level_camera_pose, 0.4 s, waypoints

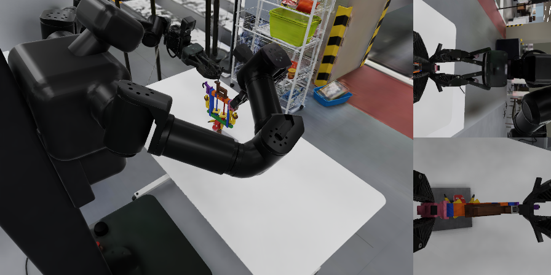R 117 673 886, -33 86 38, 74 0 67, 18. L 43 600 967, 66 26 -71, -73 0 -68, 11. Camera 924, 1 69 73, 100 -1 0
R529668471467586538574500567018 L511650492566526429427500432011

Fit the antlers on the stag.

R529668471466586538574500567000 L510650491567525430427501431000
